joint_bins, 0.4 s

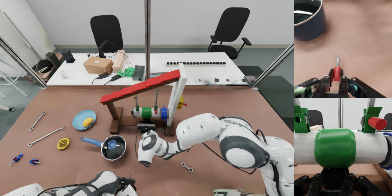R joints 33 50 32 -103 -120 103 140, 519 6 96, 95 -3 -30, -3 -100 0, 41. L joints 27 -19 -115 -155 29 163 -112, 102 125 54, 44 -2 -90, -8 -100 -2, 16. Camera 69 1 930, 63 0 -78, 0 -100 0

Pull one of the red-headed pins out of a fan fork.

128 128 128 128 128 128 128 4 137 123 119 129 124 134 129 0
